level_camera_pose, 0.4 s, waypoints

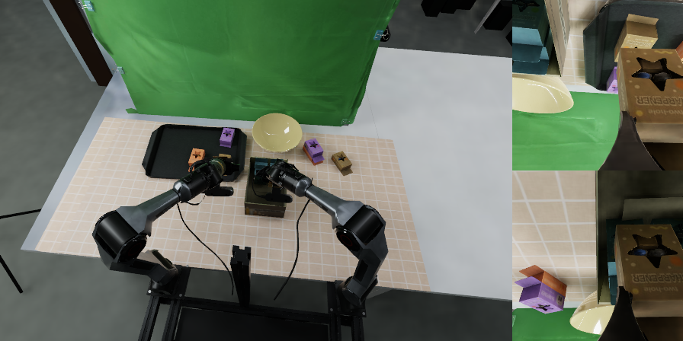R 91 835 512, 4 87 49, -100 0 10, 45. L -106 784 526, 4 74 67, -100 2 3, 45. Camera 982, 2 84 54, 100 -2 0
R523709378504587549400500510045 L474696381504574567400502503045

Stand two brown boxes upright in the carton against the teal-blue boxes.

R523723381507590544400503510043 L474696381503574567400502502041
